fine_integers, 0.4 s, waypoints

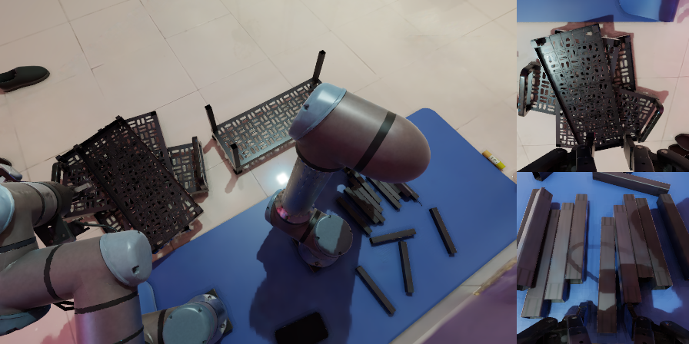R 163 -524 25, -50 -1 -87, -3 100 0, 45. L 377 290 421, 45 2 -89, 1 100 3, 36. Camera -2 24 1003, 34 -20 -92, -51 -86 0
16258,-52357,2511,469,-26218,78,4542,37745,29006,42144,259,26708,341,3619

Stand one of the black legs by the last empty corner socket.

16037,-52282,2226,472,-26198,85,4561,37745,29006,42147,259,26708,341,3645
